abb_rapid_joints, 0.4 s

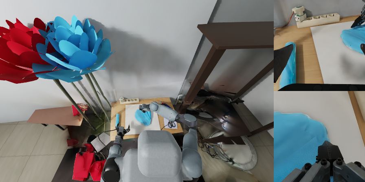R joints 8 69 -64 66 33 -26 -27, 636 53 35, 35 46 -82, 93 -13 33, 0. L joints 102 -74 -33 -129 -13 14 1, 414 218 141, 95 -13 -29, -15 -99 -2, 101. Camera -70 75 1249, 64 1 -77, 1 -100 -1
T_ROB_R: MoveAbsJ [7.6,68.9,-63.8,66.3,32.8,-26.0,-26.9], vmax, fine, tool0;
T_ROB_R: g_MoveTo 0.0;
T_ROB_L: MoveAbsJ [102.5,-73.7,-33.2,-128.7,-12.6,14.4,0.8], vmax, fine, tool0;
T_ROB_L: g_MoveTo 101.4;

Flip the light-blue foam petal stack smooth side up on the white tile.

T_ROB_R: MoveAbsJ [8.0,69.5,-66.5,65.1,34.8,-24.4,-25.4], vmax, fine, tool0;
